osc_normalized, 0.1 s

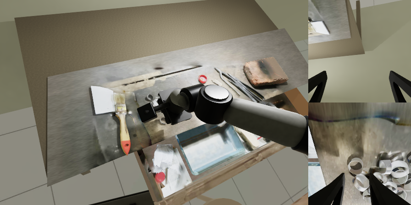R 429 -163 43, 1 0 -100, 99 17 1, 33. L 282 244 336, 58 1 -82, 1 100 3, 89. Camera 248 45 579, 38 -29 -88, -22 -95 22

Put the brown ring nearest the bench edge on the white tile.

[-0.001, -0.004, -0.032, 0.000, 0.000, 0.000, 0.27, 0.000, 0.000, 0.000, 0.000, 0.000, 0.000, -0.98]
